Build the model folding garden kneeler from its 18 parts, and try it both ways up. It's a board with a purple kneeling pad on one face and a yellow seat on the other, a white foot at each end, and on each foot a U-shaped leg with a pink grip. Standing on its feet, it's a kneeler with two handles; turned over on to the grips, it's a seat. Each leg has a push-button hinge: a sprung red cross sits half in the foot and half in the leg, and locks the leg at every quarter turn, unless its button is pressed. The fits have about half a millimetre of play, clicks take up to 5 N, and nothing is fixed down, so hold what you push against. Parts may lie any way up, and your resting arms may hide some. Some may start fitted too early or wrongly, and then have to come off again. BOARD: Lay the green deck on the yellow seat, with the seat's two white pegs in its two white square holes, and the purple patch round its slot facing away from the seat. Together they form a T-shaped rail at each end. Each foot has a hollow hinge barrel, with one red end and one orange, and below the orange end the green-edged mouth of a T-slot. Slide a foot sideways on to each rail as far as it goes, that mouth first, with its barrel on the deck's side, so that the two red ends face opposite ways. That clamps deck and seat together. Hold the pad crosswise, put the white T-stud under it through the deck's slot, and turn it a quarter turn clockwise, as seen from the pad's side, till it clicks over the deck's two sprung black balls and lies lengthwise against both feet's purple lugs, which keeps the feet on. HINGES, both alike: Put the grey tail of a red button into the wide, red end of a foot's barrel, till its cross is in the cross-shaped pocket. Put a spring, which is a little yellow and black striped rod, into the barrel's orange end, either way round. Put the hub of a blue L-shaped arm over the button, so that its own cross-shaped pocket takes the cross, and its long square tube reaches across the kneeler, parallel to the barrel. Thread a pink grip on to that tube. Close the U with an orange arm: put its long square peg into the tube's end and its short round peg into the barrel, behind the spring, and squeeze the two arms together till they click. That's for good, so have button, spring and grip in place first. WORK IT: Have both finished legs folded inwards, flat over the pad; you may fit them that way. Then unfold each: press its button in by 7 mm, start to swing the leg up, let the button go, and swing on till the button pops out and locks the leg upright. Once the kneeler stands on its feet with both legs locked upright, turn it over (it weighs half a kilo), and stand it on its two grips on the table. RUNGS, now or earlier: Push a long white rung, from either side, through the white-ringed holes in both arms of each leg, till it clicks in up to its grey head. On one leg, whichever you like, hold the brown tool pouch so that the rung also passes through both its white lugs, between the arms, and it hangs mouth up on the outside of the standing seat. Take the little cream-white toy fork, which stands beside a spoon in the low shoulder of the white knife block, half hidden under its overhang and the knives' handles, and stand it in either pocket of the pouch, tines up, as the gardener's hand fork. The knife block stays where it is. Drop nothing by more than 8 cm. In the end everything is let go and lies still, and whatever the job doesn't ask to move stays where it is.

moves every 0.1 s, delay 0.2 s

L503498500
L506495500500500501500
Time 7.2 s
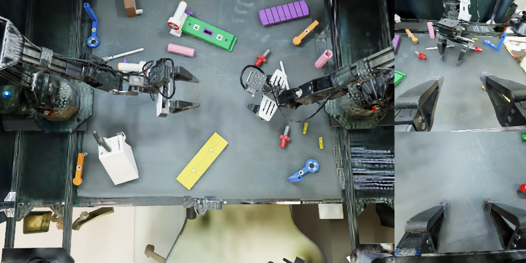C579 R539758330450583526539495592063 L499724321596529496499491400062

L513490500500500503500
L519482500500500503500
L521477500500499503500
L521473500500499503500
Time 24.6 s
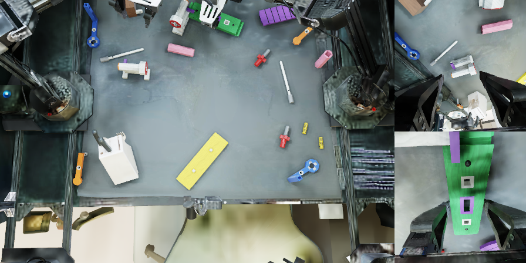C579 R512758396501600501536498593054 L454716372494599485592499460062

R502494513
R503495512
R503494513
R502494512
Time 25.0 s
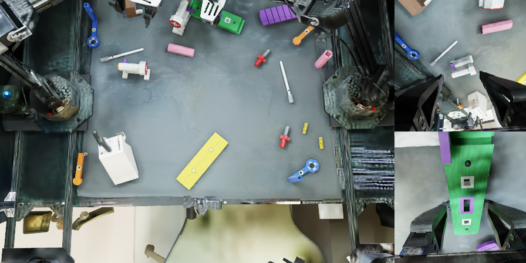C579 R513758398501600501537498593054 L454716372494599485592499460062

R502494511
R500493508
R500494508
R500494507
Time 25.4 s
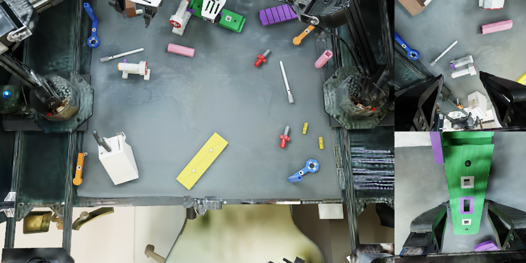C579 R513758399501600501537498593054 L454716372494599485592499460062

R500494507
R500495506
R500497504
R500497502
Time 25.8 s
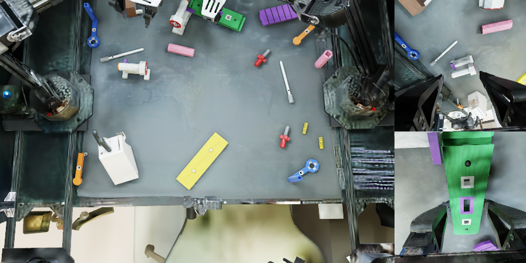C579 R513758401500600502537498593054 L454716372494599485592499460062

hold
hold
R499498500
hold
hold
R499498500
R499498500
R499498500
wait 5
R502495503
R505491506
R517483505500498500490
R527476503501496500490
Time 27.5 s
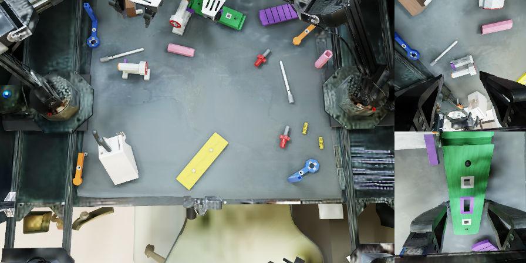C579 R514757401500600502537498593054 L454716372494599485592499460062

R528477488500492499490
R524483474500489498490
R517489469500488498490
R509492463500487498490
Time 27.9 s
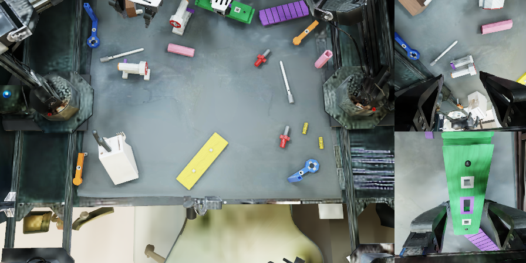C579 R521749401500600502531498595054 L454716372494599485592499460062

R505494457500486498490
R504494454500486498490
R502496453499486498490
R501497453499487498490
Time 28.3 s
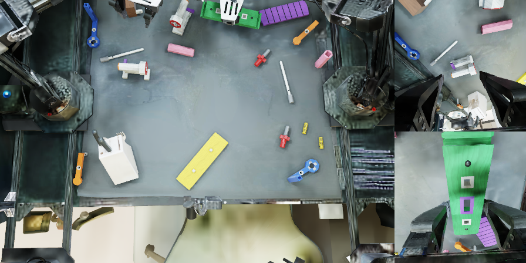C579 R525745390500600503516497599054 L454716372494599485592499460062

R501499454499487498490
R501501467500491498490
R499502467499491498490
R499503463499491497490
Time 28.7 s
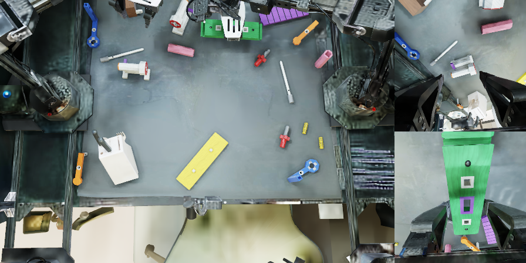C579 R524741376500600503502497600054 L454716372494599485592499460062

R498502456499489497490
R499503465500491497490
R499503466500492497490
R498504464500492497490
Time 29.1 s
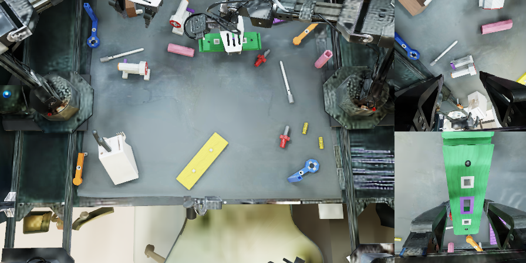C579 R523740365500600503491497600054 L454716372494599485592499460062

R496503458499490497490
R498504467499492497490
R497505467499493497490
R496504465500492497490
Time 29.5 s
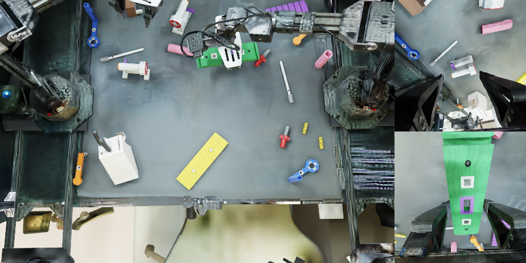C579 R521739354500600504481496598054 L454716372494599485592499460062

R493503457500490497490
R494503467500492498490
R492504468500493498490
R490506467500493498490
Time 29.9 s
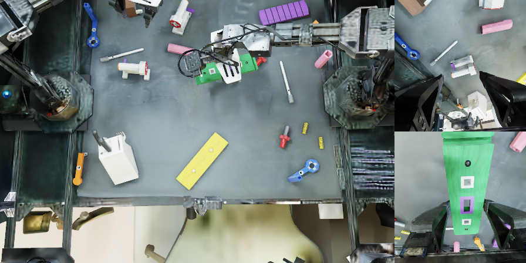C579 R519738342501600504471497596054 L454716372494599485592499460062

R488508460500490497490
R493510468500492497490
R492510469500492497490
R488510468500492497490
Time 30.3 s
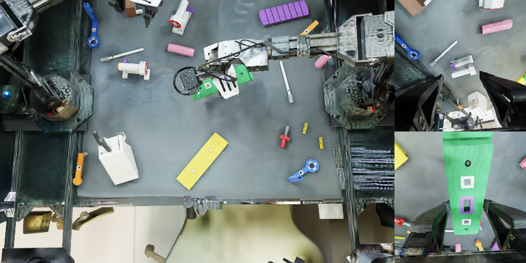C579 R516737332500600504463496593054 L454716372494599485592499460062

R486511461500490496490
R491511469500492496490
R490511469501492497490
R487511468501491497490
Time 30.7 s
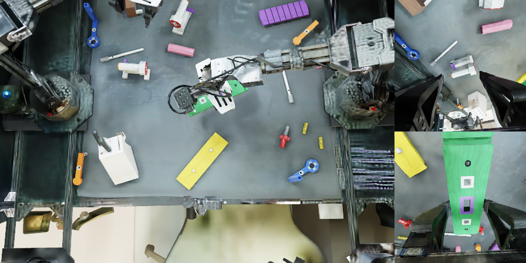C579 R511737321500600504454497589054 L454716372494599485592499460062

R484512461501488496490
R490511469500491497490
R489513471501491497490
R484513470501489497490
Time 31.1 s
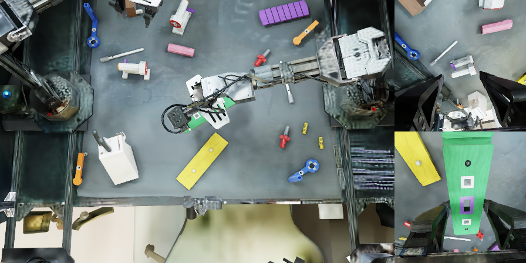C579 R507737311501600504446497584054 L454716372494599485592499460062

R480514465501487497490
R488512471500491497490
R485514474501491497490
R480516476501490497490
